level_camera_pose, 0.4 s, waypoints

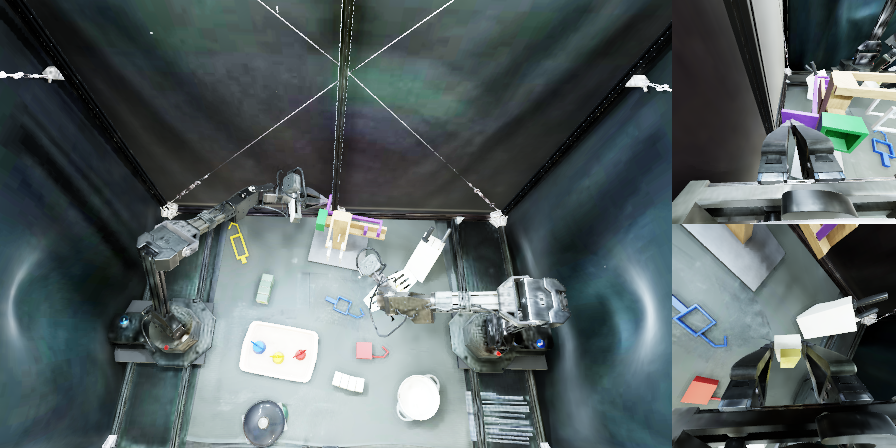R 194 1081 332, 15 85 51, 78 -42 46, 36. L -6 1037 585, 96 25 8, 8 2 -100, 0. Camera 1227, 3 90 44, 100 -3 0
R549770333515585551578458546036 L498759396596525508508502400000

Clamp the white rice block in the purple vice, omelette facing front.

R544761344511574567593468520033 L501761394596527506506500400000
